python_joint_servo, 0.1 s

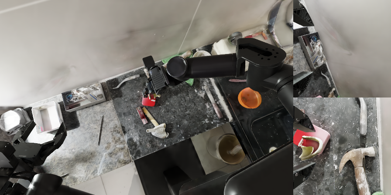R joints -70 -14 103 -71 -148 23 -60, 404 4 43, 0 1 -100, 0 -100 -1, 75. L joints 3 7 47 -129 -30 46 -91, 380 436 283, 76 -33 -57, -39 -92 0, 103. Camera 216 131 894, 20 -10 -97, -34 -94 2
right.servo_j([-1.217, -0.247, 1.804, -1.239, -2.577, 0.400, -1.045])
right.gripper.move(0.075)
left.servo_j([0.054, 0.124, 0.820, -2.249, -0.525, 0.800, -1.588])
left.gripper.move(0.103)

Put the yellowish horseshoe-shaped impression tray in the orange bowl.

right.servo_j([-1.208, -0.235, 1.813, -1.215, -2.569, 0.405, -1.033])
right.gripper.move(0.071)
